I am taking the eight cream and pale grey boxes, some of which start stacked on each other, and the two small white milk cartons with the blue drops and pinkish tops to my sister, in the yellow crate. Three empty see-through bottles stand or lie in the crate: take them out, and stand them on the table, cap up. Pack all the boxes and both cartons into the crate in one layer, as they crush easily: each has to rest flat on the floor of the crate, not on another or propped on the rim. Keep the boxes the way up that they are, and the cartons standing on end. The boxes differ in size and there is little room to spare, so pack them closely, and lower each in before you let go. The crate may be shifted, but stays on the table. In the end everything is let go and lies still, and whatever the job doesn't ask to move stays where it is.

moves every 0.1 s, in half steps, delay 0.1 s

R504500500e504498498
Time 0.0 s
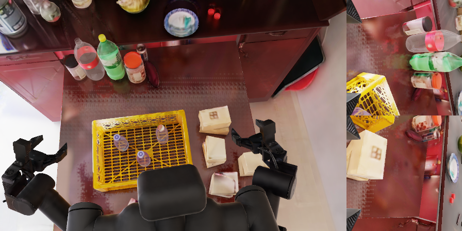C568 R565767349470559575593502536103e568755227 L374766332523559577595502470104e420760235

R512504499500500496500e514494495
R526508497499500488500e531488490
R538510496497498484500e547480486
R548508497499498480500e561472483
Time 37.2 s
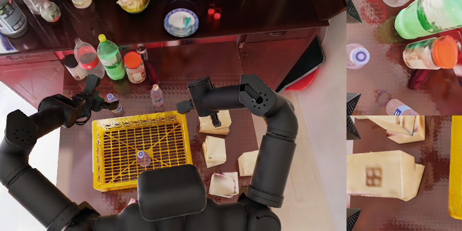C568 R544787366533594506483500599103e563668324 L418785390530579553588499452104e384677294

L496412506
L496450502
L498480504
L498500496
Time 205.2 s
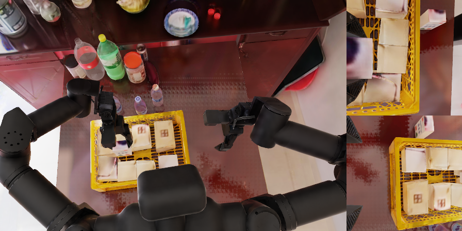C568 R533753329466594497491500600096e619682283 L438773323504594466401500488062e385679296

L502532500
L502530500
L502530500
L502526498
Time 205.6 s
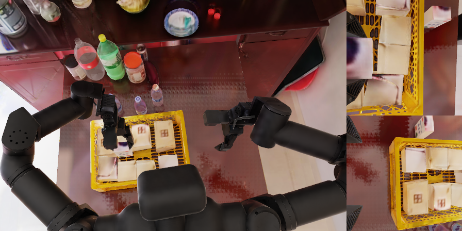C568 R533753329466594497491500600096e619682283 L438780324504594466401500488062e386683297

L500526498
L500528500
L502530500
L502530500
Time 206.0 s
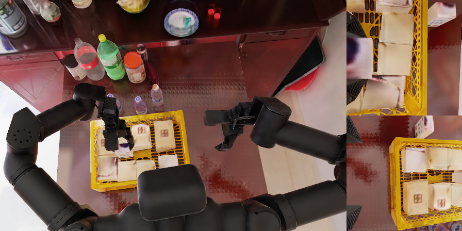C568 R533753329466594497491500600096e619682283 L438785323504594466401500488062e387686298

L502530498
L502532498
L502530500
L500526500
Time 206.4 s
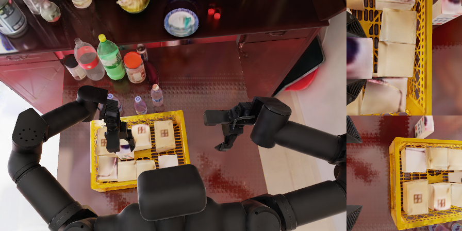C568 R533753329466594497491500600096e619682283 L438791323504594466401500488062e389689300

L502524498
L502522498
L502520500
L502518500
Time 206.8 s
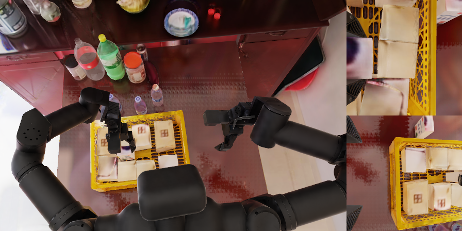C568 R533753329466594497491500600096e619682283 L438795323504594466401500488062e390691300

L502518500
L502516500
L502514500
L502514500
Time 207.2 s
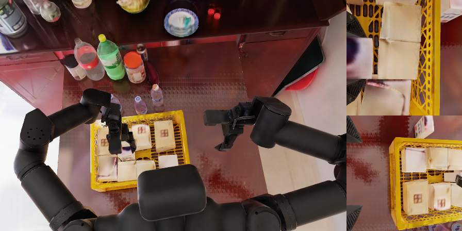C568 R533753329466594497491500600096e619682283 L438798323504594466401500488062e391693301

L500512500
L500510498
L502510500
L502510500
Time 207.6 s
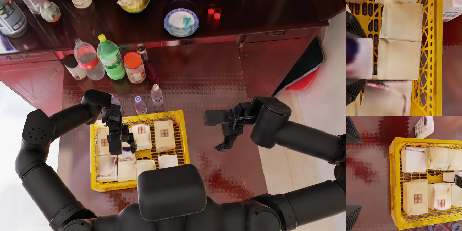C568 R533753329466594497491500600096e619682283 L438800323504594466401500488062e391694301

L502510500
L502512500
L502512500
L502510500
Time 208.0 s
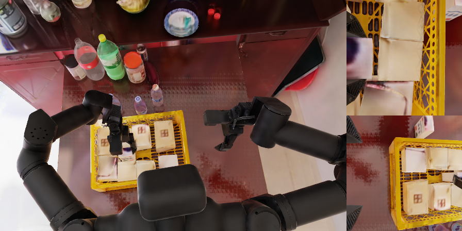C568 R533753329466594497491500600096e619682283 L438802323504594466401500488062e392695302

L502510500
L502510500
L500508500
L500506500
